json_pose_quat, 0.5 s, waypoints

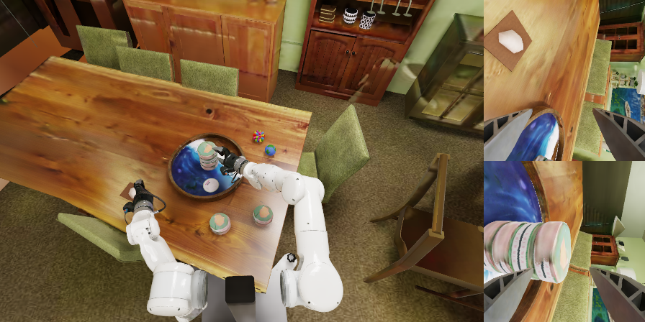R 661 134 168, 63 73 -28, 18 22 96, 63. L 464 451 197, 85 31 -43, 40 15 90, 68. Camera -117 -8 1259, 56 1 -83, -1 -100 -2
{"right": {"position": [0.661, 0.134, 0.168], "rotation": [0.211, 0.278, 0.751, 0.560], "gripper": 0.063}, "left": {"position": [0.464, 0.451, 0.197], "rotation": [0.306, 0.484, 0.694, 0.437], "gripper": 0.068}}

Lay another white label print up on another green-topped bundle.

{"right": {"position": [0.660, 0.037, 0.127], "rotation": [0.208, 0.209, 0.828, 0.477], "gripper": 0.026}, "left": {"rotation": [0.305, 0.483, 0.694, 0.437], "gripper": 0.069}}
